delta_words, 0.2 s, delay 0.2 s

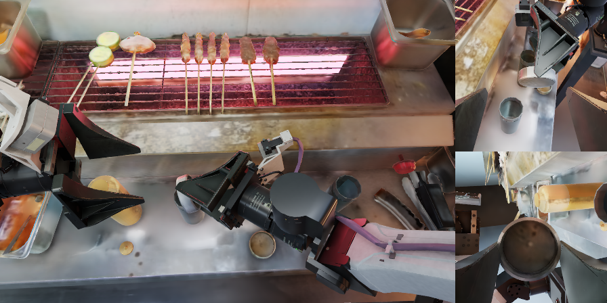R -54 442 153, -79 26 55, 27 96 -6, 62. L -136 373 161, 97 10 22, 24 -15 -96, 87. Camera 708, 1 89 46, 100 -1 0

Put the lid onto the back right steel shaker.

R right 12 up 55 away 16 tipnear 7 cw 3 tipleft 19 close 13 L right 18 down 8 near 4 cw 1 tipright 1
